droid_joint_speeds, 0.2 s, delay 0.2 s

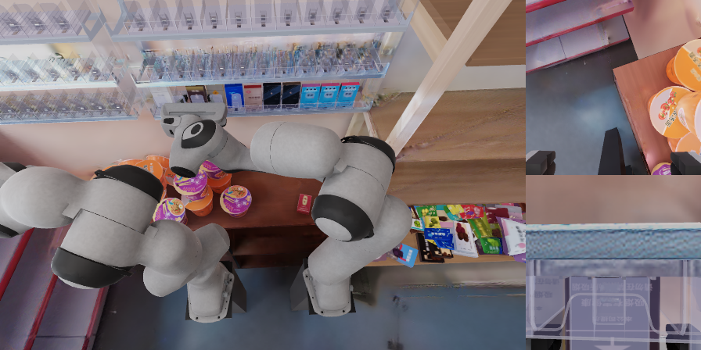R joints 29 -1 26 -119 -106 117 -13, 469 207 518, 100 -5 2, 5 100 0, 69. L joints 35 -10 34 -127 6 119 41, 174 700 346, 0 0 -100, 94 -35 0, 78. Camera -191 12 1104, 52 -1 -85, -4 -100 -2

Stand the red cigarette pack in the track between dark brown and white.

[0.04, -0.08, 0.02, -0.09, 0.06, -0.04, 0.00, 0.13, 0.00, 0.00, 0.00, 0.00, 0.00, 0.00, 0.00, 0.00]
